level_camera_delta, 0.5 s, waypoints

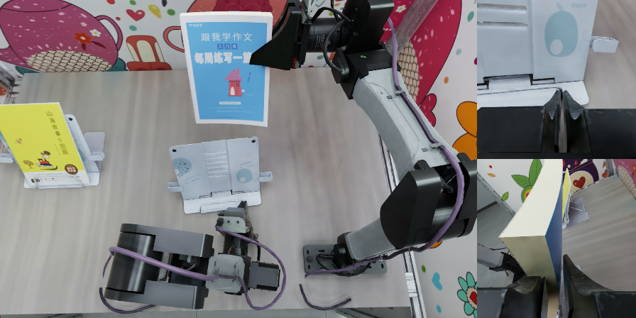R 24 454 374, -100 0 1, 1 44 90, 14. L 8 769 160, 11 12 99, 98 -19 -8, 3. Camera 810, -1 94 35, 100 1 0

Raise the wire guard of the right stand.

R500500500500500500486 L500500500501501502517
